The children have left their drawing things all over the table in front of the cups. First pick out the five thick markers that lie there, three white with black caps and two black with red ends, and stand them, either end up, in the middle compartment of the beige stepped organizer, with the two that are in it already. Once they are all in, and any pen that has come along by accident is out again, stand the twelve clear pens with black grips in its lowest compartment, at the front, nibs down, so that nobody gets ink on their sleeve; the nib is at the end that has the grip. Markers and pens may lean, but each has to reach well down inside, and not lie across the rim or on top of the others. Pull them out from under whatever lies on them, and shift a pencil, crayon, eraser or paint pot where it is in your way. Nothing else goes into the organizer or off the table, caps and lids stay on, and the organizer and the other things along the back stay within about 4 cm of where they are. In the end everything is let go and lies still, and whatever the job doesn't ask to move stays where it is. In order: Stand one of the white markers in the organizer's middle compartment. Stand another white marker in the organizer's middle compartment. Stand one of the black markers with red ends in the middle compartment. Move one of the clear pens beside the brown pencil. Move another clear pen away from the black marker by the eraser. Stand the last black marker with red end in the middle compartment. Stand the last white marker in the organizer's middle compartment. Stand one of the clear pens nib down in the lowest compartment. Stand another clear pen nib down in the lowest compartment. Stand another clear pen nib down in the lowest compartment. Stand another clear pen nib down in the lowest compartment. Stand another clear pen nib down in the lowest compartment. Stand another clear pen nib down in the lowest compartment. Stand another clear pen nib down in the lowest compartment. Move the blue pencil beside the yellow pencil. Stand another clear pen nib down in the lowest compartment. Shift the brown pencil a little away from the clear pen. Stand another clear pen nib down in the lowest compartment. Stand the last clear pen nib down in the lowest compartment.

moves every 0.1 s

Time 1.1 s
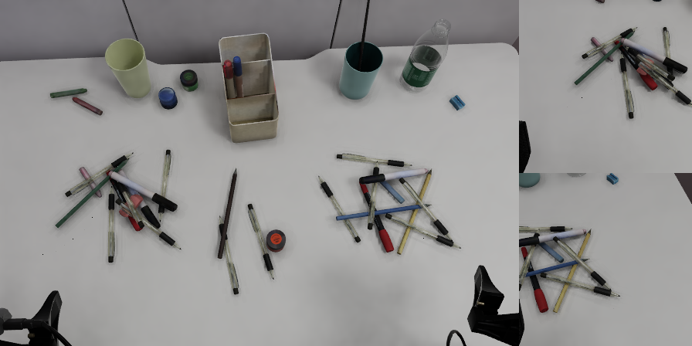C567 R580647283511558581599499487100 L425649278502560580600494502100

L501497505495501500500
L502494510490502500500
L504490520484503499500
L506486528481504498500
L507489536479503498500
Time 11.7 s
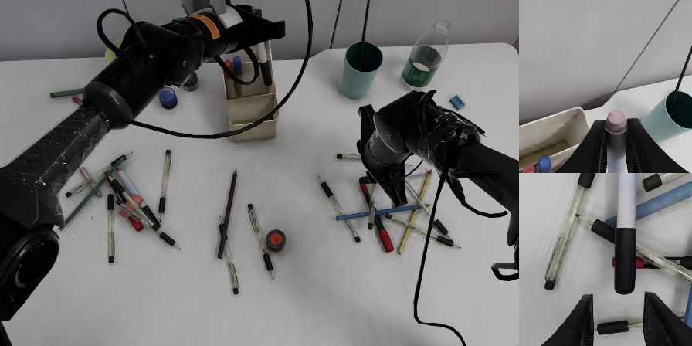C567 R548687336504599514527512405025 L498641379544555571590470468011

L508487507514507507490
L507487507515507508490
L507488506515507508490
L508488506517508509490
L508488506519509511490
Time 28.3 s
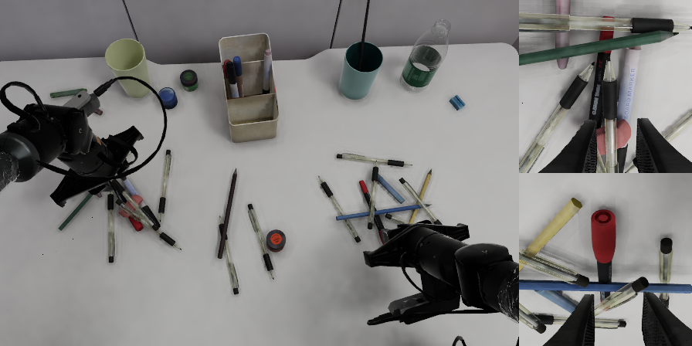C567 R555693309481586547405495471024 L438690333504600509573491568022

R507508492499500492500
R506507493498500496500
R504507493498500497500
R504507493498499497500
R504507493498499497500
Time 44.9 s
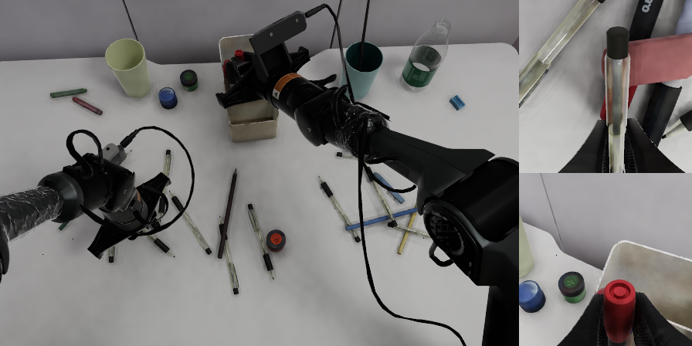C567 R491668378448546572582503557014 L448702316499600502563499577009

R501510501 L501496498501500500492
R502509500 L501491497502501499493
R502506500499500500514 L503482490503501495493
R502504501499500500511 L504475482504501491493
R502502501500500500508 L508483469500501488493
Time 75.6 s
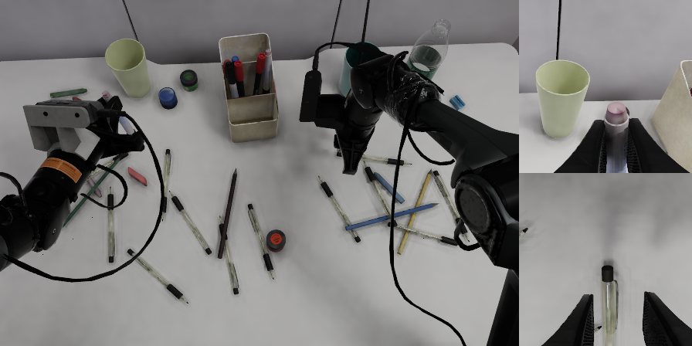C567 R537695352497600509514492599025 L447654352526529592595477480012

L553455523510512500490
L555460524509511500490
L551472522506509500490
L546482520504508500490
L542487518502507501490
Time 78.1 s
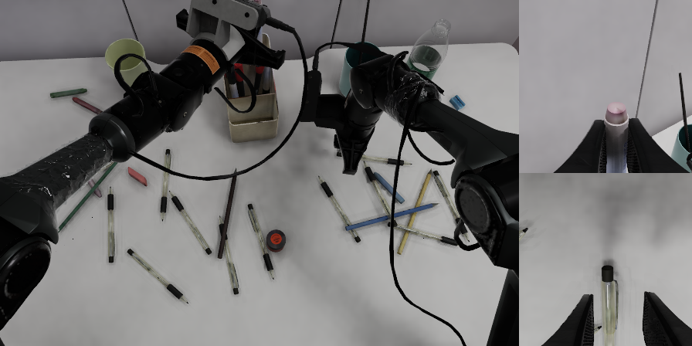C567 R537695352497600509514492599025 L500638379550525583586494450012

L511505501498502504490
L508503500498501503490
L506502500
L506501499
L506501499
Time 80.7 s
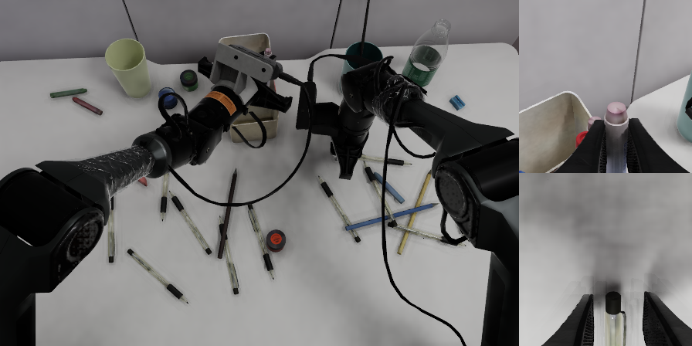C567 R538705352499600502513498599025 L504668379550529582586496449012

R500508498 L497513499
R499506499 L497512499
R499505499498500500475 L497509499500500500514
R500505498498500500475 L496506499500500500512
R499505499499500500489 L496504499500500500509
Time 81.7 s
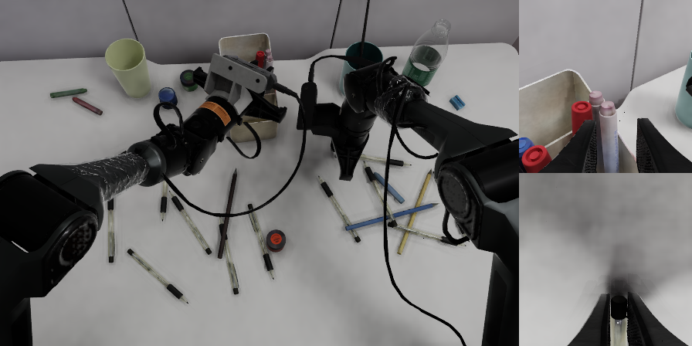C567 R537703351496600503514498599008 L501667374550530581586495449023

R496469501511500512493 L472471465495498496500
R496472503512501512493 L470484464491497496500
R497476503511501511493 L470496464487497497500
R498484502508501507493 L478502476489497498500
R499486502507501506493 L477506476489496498500
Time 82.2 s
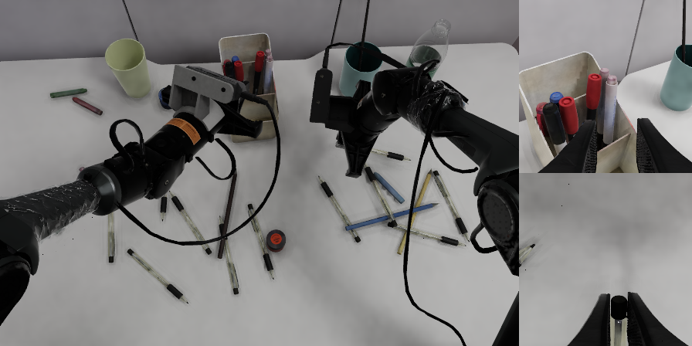C567 R536693351481597515516488598008 L492660361548536580587485454023

R499486502507501507493 L474509473488496498500
R500485502508502508493 L470512467485495498500
R500488502507502506493 L477509477489496498500
R496481503508501504493 L477511476489496499500
R492474504509500503493 L475514473488495499500
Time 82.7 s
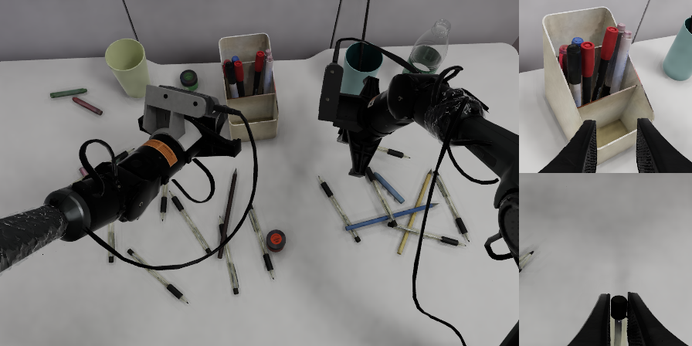C567 R536687352474594523519481596008 L483663350545546576589476462023

R489466505511500503493 L471517468485494499500
R490475504508500503493 L478514477489495499500
R487475503509500503493 L477515477489494499500
R485473504509501504493 L475517474488494499500
R481467505511501505493 L470520469485492499500
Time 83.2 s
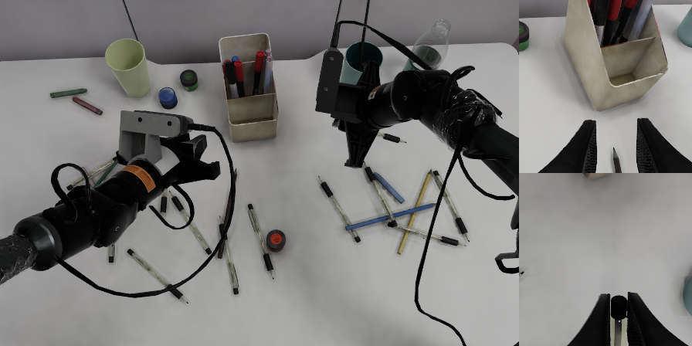C567 R532676353470589534519471594008 L474668340541557572591469473023

R479464507512501506493 L469523468484491498500
R476462508513501507493 L469525467484490499500
R477464509513501507493 L472523470485491499500
R474463510513502508493 L473523471485491500500
R472461512513502509493 L473524471483488498500
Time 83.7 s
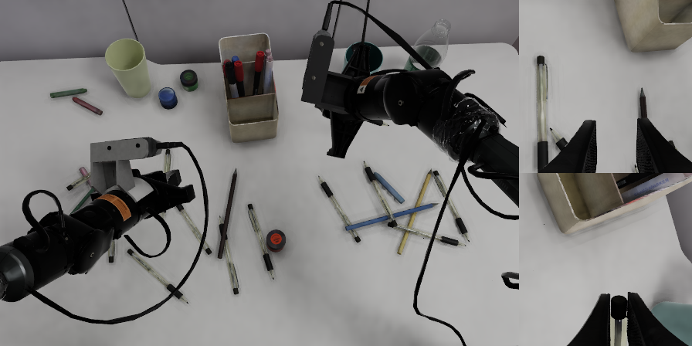C567 R523664355463581546523460589008 L464676328534569564592463492023

R474465511512502508493 L477521475485490499500
R473464511512503509493 L477522475484489499500
R470463512512504511493 L476523474483487499500
R477470510510503509493 L481518479487489499500
R477471510510503511493 L482518480486488499500
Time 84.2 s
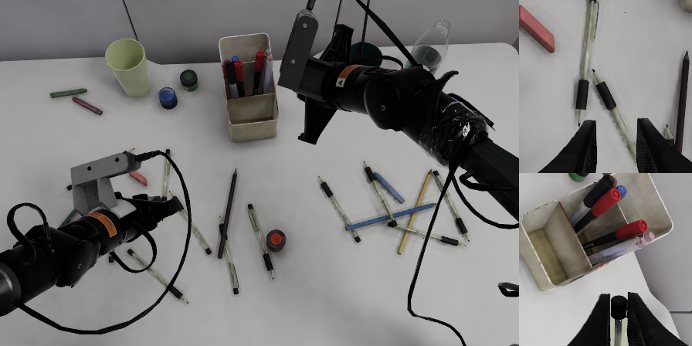C567 R512653359457570557531452582008 L456683319527580554592462512023

R475471510510504512493 L481518479485486499500
R472469511510505514493 L480519478482484499500
R471469511509505516493 L480520477481483499500
R473473510508505517493 L482519479482483500500
R475477510507506517493 L484517482483484501500
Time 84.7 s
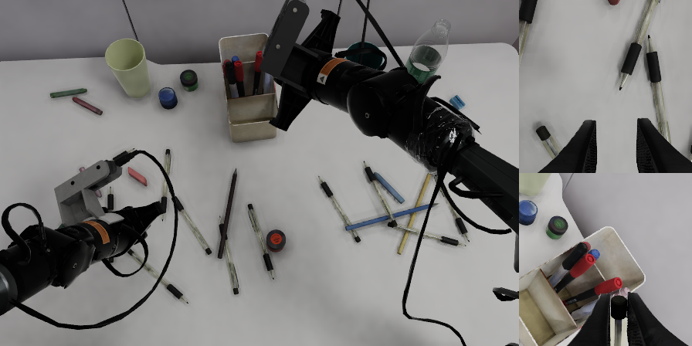C567 R504645361450557565542450576008 L451688313520588542586463536023

R476481509506506518493 L485516484483483501500
R477483508505506519493 L486514486484483501500
R479485507505505519493 L488511488484483502500
R481487505504505520493 L489511489484483502500
R483490504502505521493 L489510490484483503500
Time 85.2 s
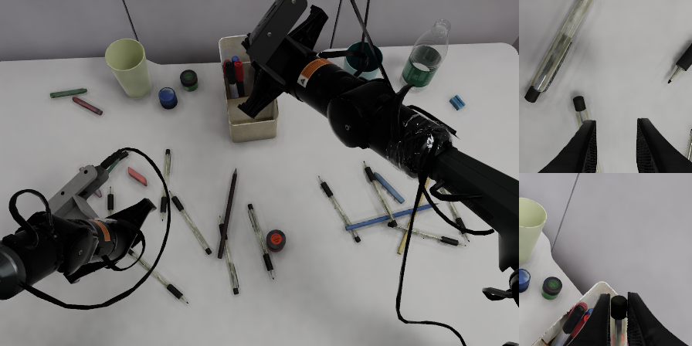C567 R495638365444539573562460568008 L446693307511596525572475564023

R484492504502504521493 L490509490485483503500
R488494502502502514493 L492506492489488503500
R489495501502501514493 L494504495494494502500
R489495500502501515493 L495503497497498502500
R490495500501501514493 L495502497
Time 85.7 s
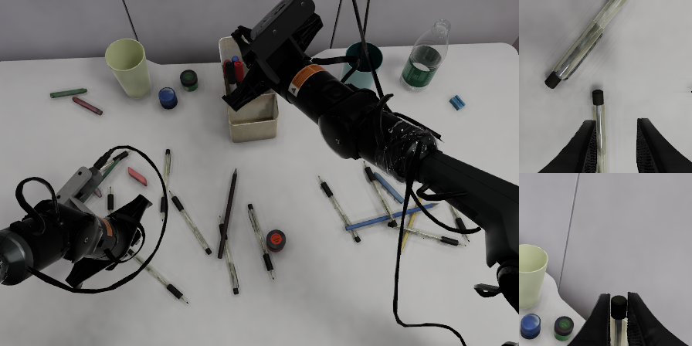C567 R491637366441527576572474565008 L445694306508598517564482575023

R490495500501501515493 L496502498
R490495500501501518493 L496502498
R489495500500500520493 L497502498
R489495499500499521493 L498501498
R491496498500499515493
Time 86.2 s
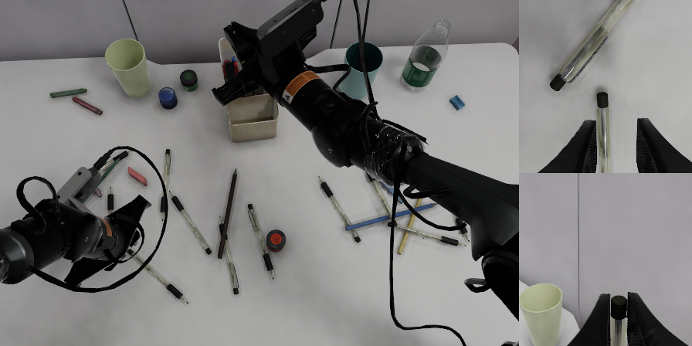C567 R489635367439514578578493563008 L444695305507599516564484575023

R494497497501499509493
R496498497502499504493
R496499497
R496499497
R496500497
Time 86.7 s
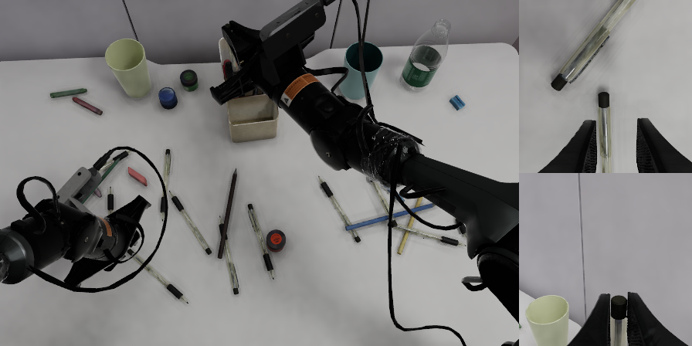C567 R488635367438510578578496563008 L444695305506599516564484575023

R497500498
R498500499
hold
hold
hold
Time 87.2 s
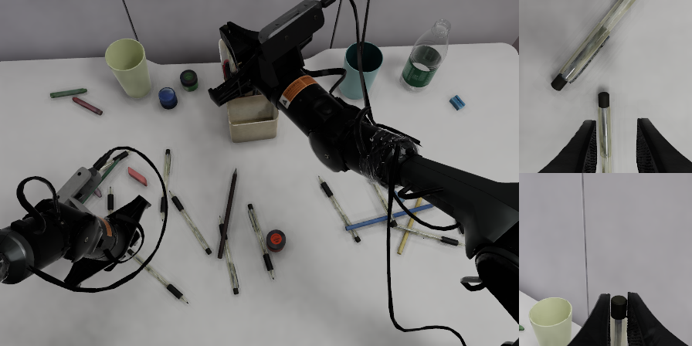C567 R487635367437509577577496563008 L444695305506599516564484575023

hold
R500509500 L499509500496500501500
R499518500 L499517500493500503500
R499530501499500499493 L500521500492500503500
R500538501 L501521500492500503500
R500541501 L501517501493500502500
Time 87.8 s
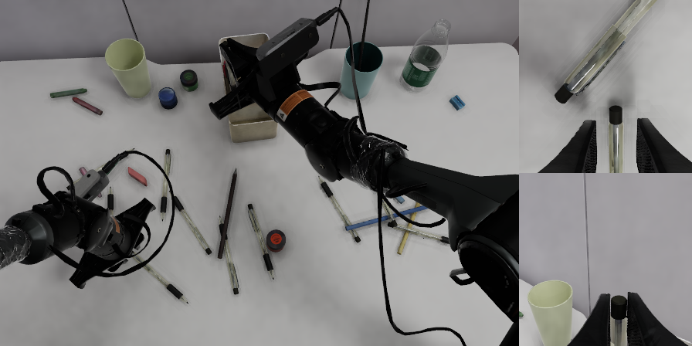C567 R487645366437511577577496564008 L444702305503600506564494576023

R501542502 L501514501495500502500
R501539503 L500511501496500501500
R502537504 L500509500497500501500
R502532505 L501506501
R502528505 L501504501
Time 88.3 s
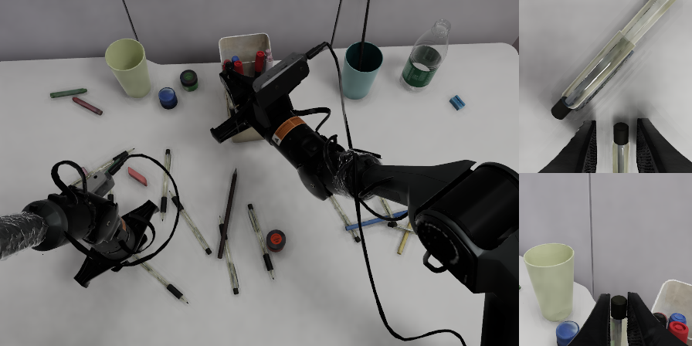C567 R485662366436511576577496564008 L444706305500600500564499577023

R503522505 L501502501
R503518505 L501502502500500500500
R504514505 L501502502499500500478
R503511505 L501502502499500500478
R503508505 L501502501500500500491
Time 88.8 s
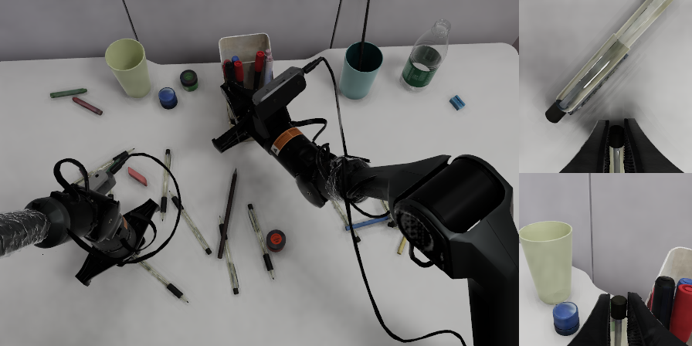C567 R485671366436512576577496564008 L444706305500600500564500577008

R503507505 L501502499499500500493
R503503505501501501514 L499496500503500499493
R503500505501501501514 L498490501507500498493
R503497505502501500510 L498484502514501496493
R503496506 L498480503520501494493
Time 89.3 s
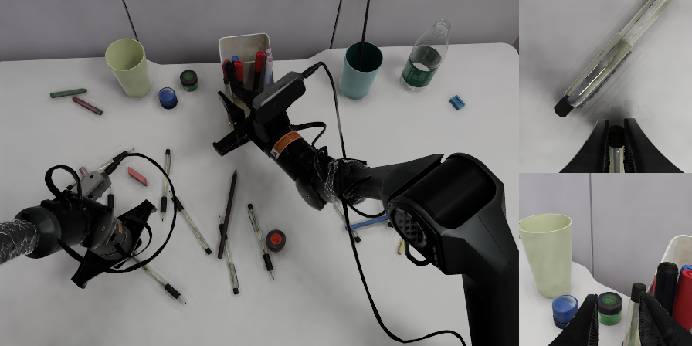C567 R485673366436511576576496564020 L443703305502600508564493576008

R506491502 L499480504523502492493
R509486498 L500482504524502490493
R514476490 L501484504523503490493
R518468483502501501500 L501484504522503490493
R515473485 L502487504517502492493
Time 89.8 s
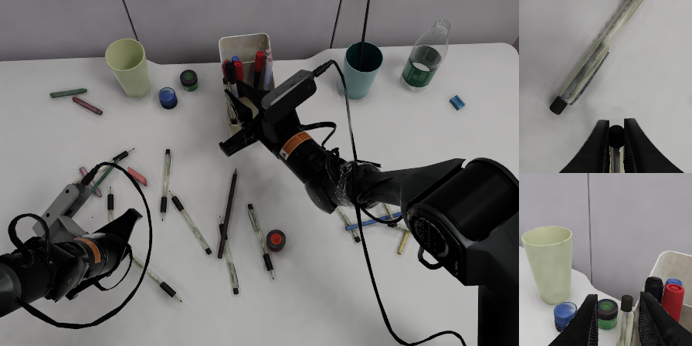C567 R489666363437510577577496564020 L442697306513592536564464568008

R523481485500502499500 L502486503517503493493
R532486484498503498500 L502485503518503494493
R533490486497504497500 L502485502517504495493
R536494487496505496500 L502484503516504496493
R539500486495505495500 L501483503516503497493
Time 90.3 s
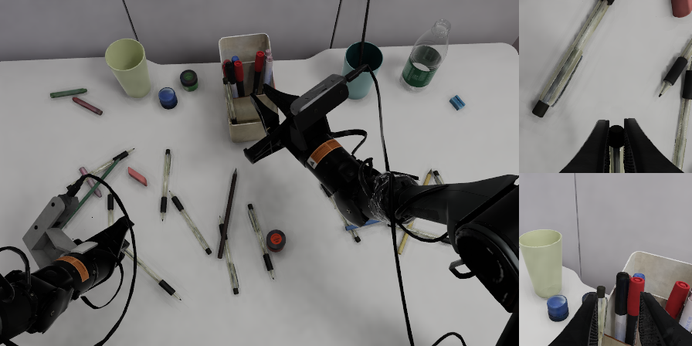C567 R501660357440513579579496561020 L443693306521582553564448556008

R537503488495505494500 L501484503514503498493
R538506489494506494500 L505475506516504497493
R539508488493506493500 L509466510517504495493
R537509489493506493500 L510465510516503495493
R537511489493506493500 L515464512516505496493
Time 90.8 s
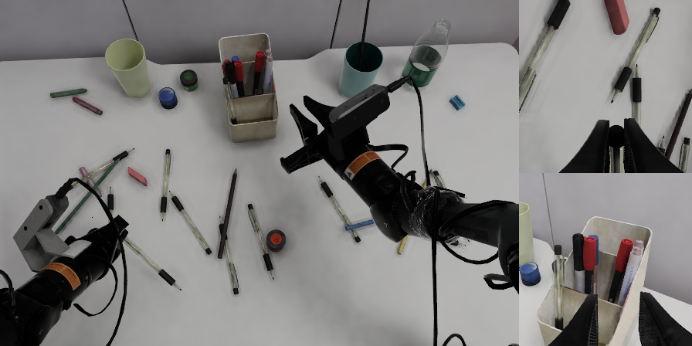C567 R516662352447522582584495555020 L445683309526570566564436543008

R537513490493506493500 L518462514516507496493
R537513490493507493500 L519459517517507496493
R537514490492507493500 L522456521517507496493
R537515490492507493500 L525455522516508497493
R538516491492508493500 L526455523516509498493
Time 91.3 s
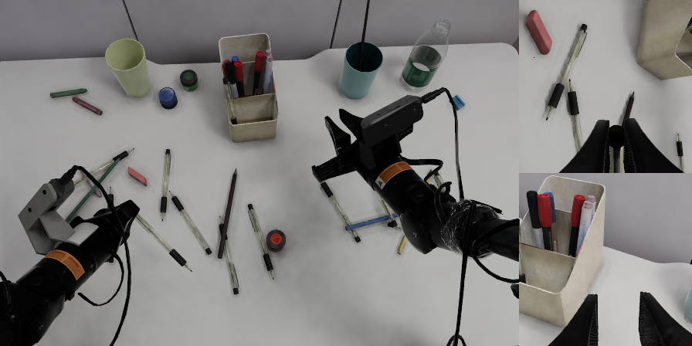C567 R530666349457533584588494547020 L452670315535557574565428525008

R527512493494505494500 L518466517512506498493
R527513493493505494500 L519469517511506499493
R530515492492507494500 L523468519512507500493
R535518490491508494500 L528464523513508500493
R527514492493506495500 L521472518510506500493
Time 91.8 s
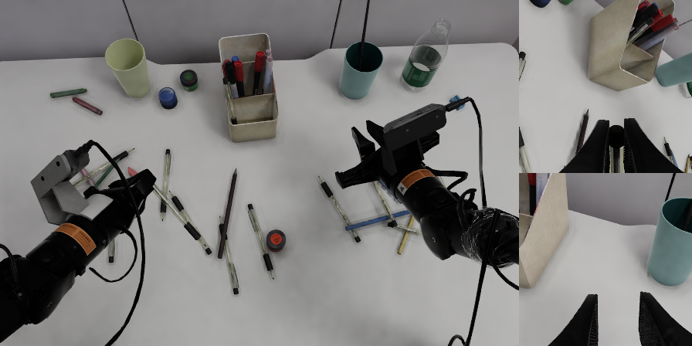C567 R541671347467543584591491541020 L460659323541548577568427510008

R527514493492506495500 L521473519510505499493
R529515492492506495500 L525472521510506500493
R533517491490508494500 L530468525512507501493
R525514492492506496500 L522474519510505500493
R523514492492505496500 L522475519510505500493
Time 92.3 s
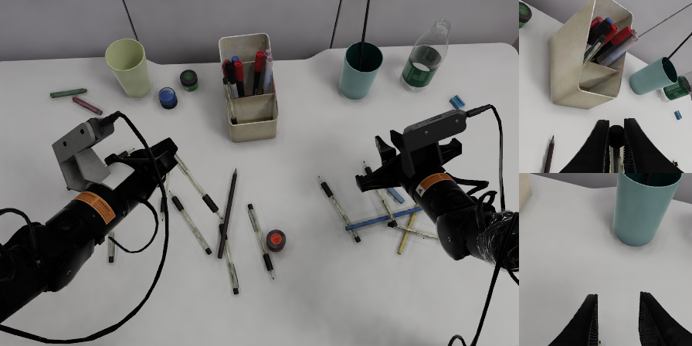C567 R551675345476552582594490534020 L468652331546542579570428498008

R525514492491506496500 L525474522510505500493
R528516491490506495500 L531471526512506501493
R520513492492504496500 L524475519510505500493
R520512493492504496500 L524477519510505501493
R521513493491504496500 L527476522511505501493
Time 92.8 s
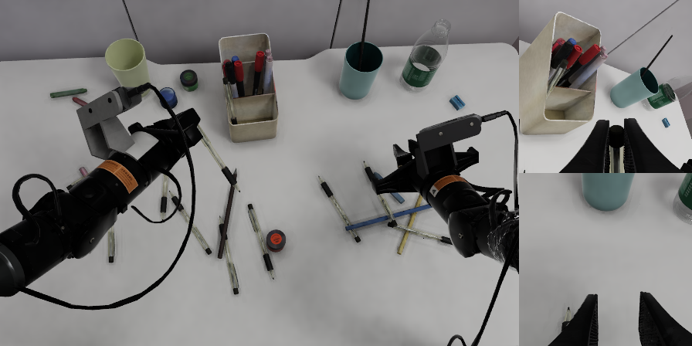C567 R560680343484561577595489528020 L477646340549536579571431487008

R523513493490505496500 L529475523512505502493
R523513493489505495500 L531474525514506503493
R524513494488505495500 L532475526514506504493
R519509495490503496500 L525479520512504502493
R519510495489504497500 L524480518513504504493
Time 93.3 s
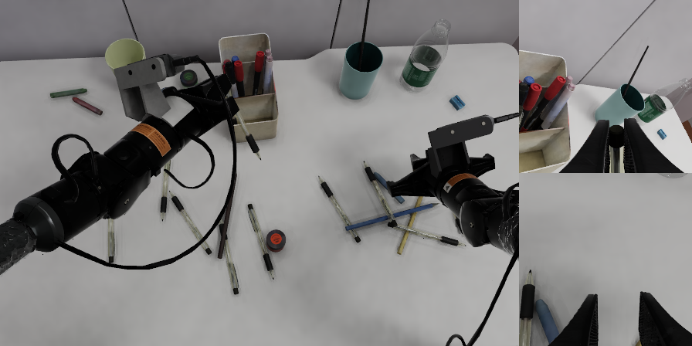C567 R568685341492572569596487524020 L488641351553530579575439473008

R520512494487504497500 L526480520514505505493
R521514494485503496500 L527480521515505506493
R521515493484503496500 L526481520516505506493
R519515492483502497500 L524482517517505507493
R517514491482501497500 L523483516517505508493
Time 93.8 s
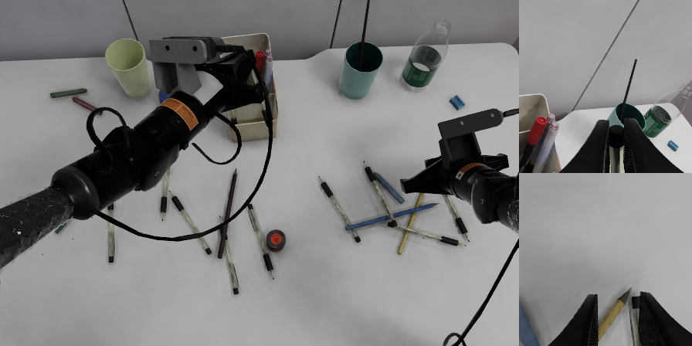C567 R575689340498583556597487523020 L497638360555524580579453460008

R515512491482501498500 L520484514517504509493
R513511491482500498500 L519485512517504509493
R509508493487500499500 L513486507513503506493
R508508493486500499500 L511486506513502505493
R508508493486500499500 L511486505513502506493
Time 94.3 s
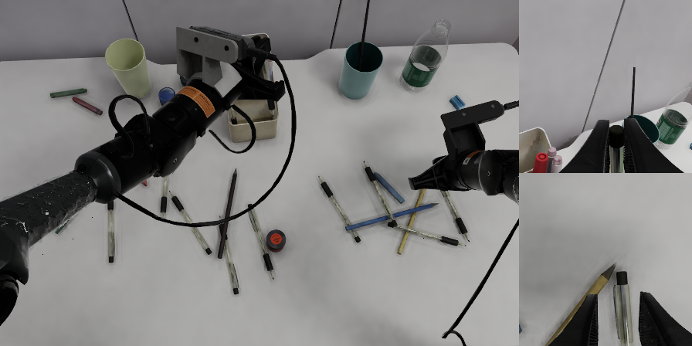C567 R579692339501592539596489525020 L502638364556520580582472450008

R507506493487500500500 L510486504512502505493
R507506492487499500500 L510486504512502505493
R506506492486498500500 L509486505512502505493
R505505493487499500500 L509486504512502505493
R505505492484499501500 L509487503514502507493
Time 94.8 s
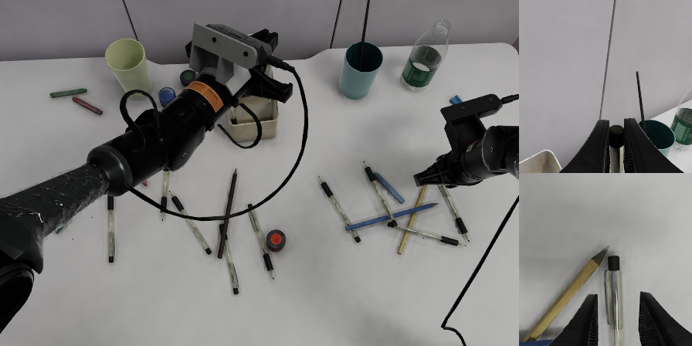C567 R582694338502597525596491528020 L504638367557517581582488444008

R506505491482498501500 L509487503515502509493
R504504492486498501500 L508487502513501506493
R502502492491499501500 L506486501509501502493
R500501493495500501500 L504486500505500498493
R500500495496500501500 L503486499504500497493
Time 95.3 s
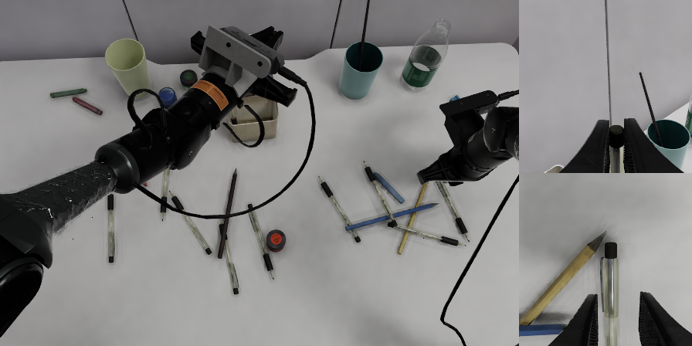C567 R583695337501599513595494531020 L506638368557515581581501442008

R500500495497500501500 L503486499504500497493
R500500496 L502487499503500497493
R500501496 L502488499503500497493
R500500498 L501492499
L500494499
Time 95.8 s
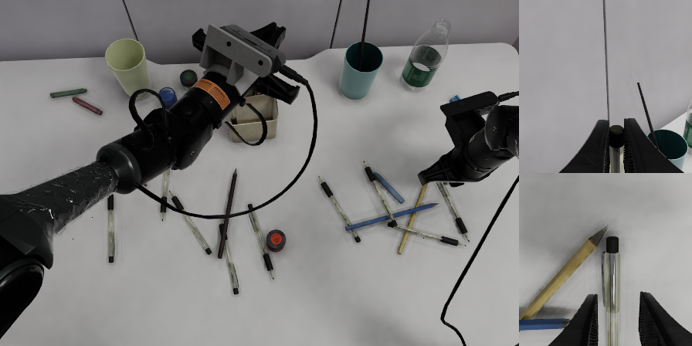C567 R583695336501599511595496531020 L507635368558511581581501442008

L500496500
L499498500
hold
hold
hold
hold
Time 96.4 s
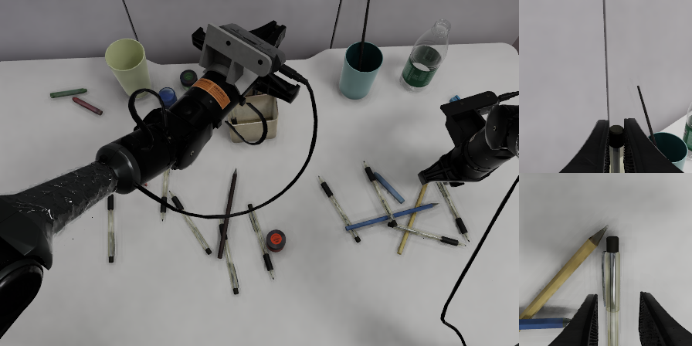C567 R583695336501599511595496531020 L507635368558511581582501442008

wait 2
R500509500497501500500 L500509500
R500518499495501500500 L500518501
R500523499494501500500 L500532501
R500523499494501501500 L500547501498500502493
R501518500495501500500 L500556501497500503493
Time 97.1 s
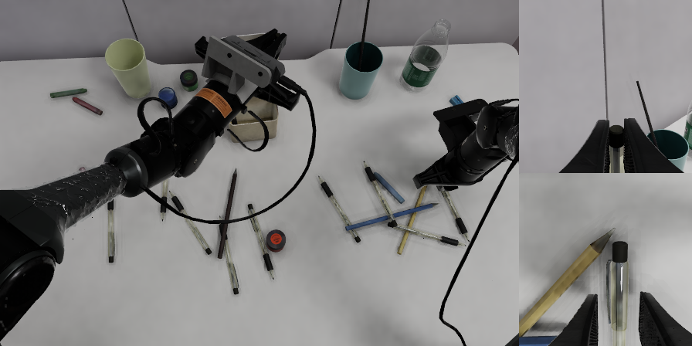C567 R583703336500600504595499531020 L507641368558509581581501442008

R501514501496501500500 L499557501497500503493
R501511501 L499553502
R501509500498501500500 L499550503
R501505500 L498544503
R501503501 L498540502
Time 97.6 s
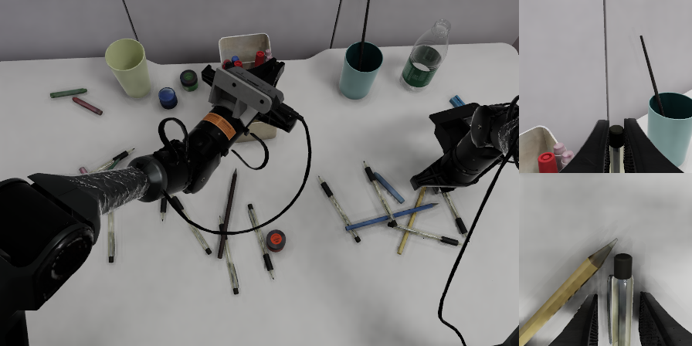C567 R583706336500600500595500530020 L508658369557510581582500442008

R501503500499501500479 L498534501499499501493
R501504500499501500479 L499531501
R500504499499500500492 L498527500
R500503499499500500492 L498524500
R499497500502500500492 L498521500
